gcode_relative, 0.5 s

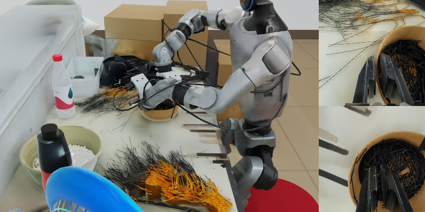R 235 -119 47, -12 30 -95, 96 26 -4, 5. L 335 -114 40, 24 -74 -62, -90 -41 14, 6. Camera 367 914 612, -8 -87 -49, -100 9 0

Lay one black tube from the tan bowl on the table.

T1 G91 G1 X-0.5 Y-0.3 Z-6.5 A0.0 B0.1 C0.0 S3.8
T2 G91 G1 X0.0 Y0.0 Z0.0 A0.0 B0.0 C0.0 S4.3
